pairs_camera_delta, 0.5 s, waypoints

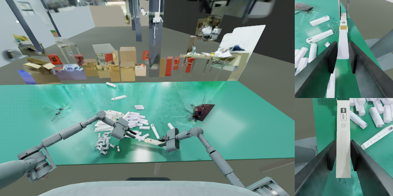R 107 370 779, -59 52 62, 21 -64 74, 28. L -109 309 788, 78 56 28, -20 65 -74, 23. Base. Camera 880, -1 -76 -65

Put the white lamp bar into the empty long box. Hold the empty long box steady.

R: position x=+0 y=+0 z=-1 rotation rx=+0.1 ry=+0.7 rz=+0.6 grip=-2 | L: position x=+6 y=+3 z=+0 rotation rx=-0.2 ry=-0.1 rz=+0.0 grip=-1 | base forward=+0 left=+0 turn_left=+0.0
